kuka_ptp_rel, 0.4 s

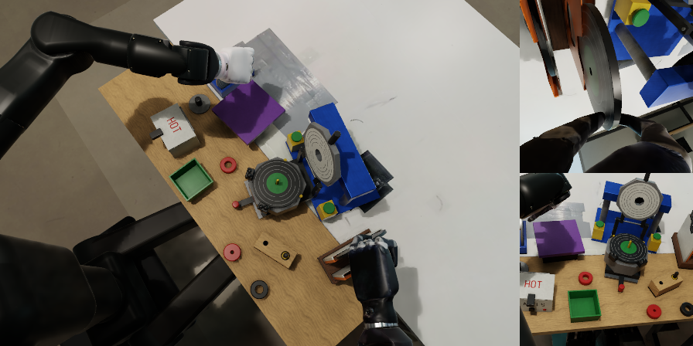R joints -85 -47 120 55 -41 -19 -67, 613 -247 201, 57 32 -76, -6 94 35, 7, tips -19 93 178, -20 122 189, -27 87 128, -44 92 126, -64 97 121. L joints -85 41 -85 23 31 4 -52, 578 260 140, -5 58 -81, 84 -41 -34, 45, tips -2 96 165, -4 162 168, 13 111 115, 30 104 112, 46 110 111. Camera 399 -187 917, 13 24 -96, 85 -52 -1

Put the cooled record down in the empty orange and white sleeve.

R: PTP_REL {A1 1.50, A2 0.84, A3 -0.13, A4 1.17, A5 -0.03, A6 0.77, A7 -0.62}
R: GRIP(0.0)
L: GRIP(49.5)
